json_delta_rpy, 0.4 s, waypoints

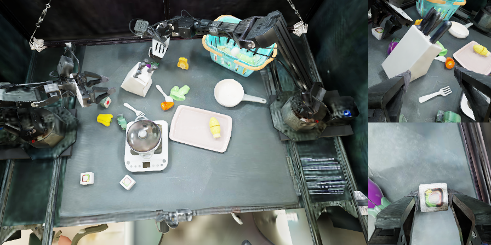R 346 76 15, 19 48 -86, 97 -24 8, 38. L 116 216 144, 36 -87 -34, -83 -47 31, 62. Camera -300 -20 808, 36 -2 -93, -7 -100 -1

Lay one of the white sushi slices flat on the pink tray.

{"right": {"position": {"x": -60.4, "y": -36.6, "z": 70.6}, "rotation": {"roll": -0.3, "pitch": 1.0, "yaw": 10.6}, "grip": 0.38}, "left": {"position": {"x": 0.1, "y": -0.1, "z": 0.2}, "rotation": {"roll": 0.0, "pitch": -0.1, "yaw": 0.0}}}
